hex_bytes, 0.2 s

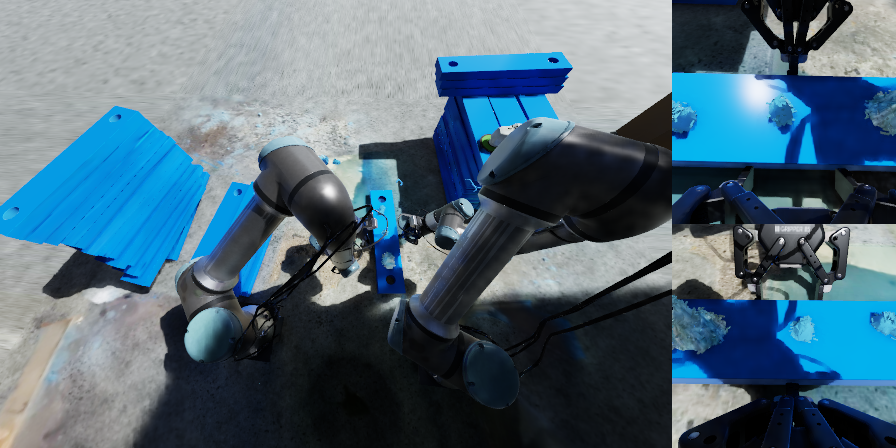R 260 917 345, -50 87 0, 0 0 100, 0. L 124 934 344, 50 87 0, 0 0 -100, 88. Camera 940, -5 91 41, 100 5 0

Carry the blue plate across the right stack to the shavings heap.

8147FC7FE800800800FF78198027F6800800800000
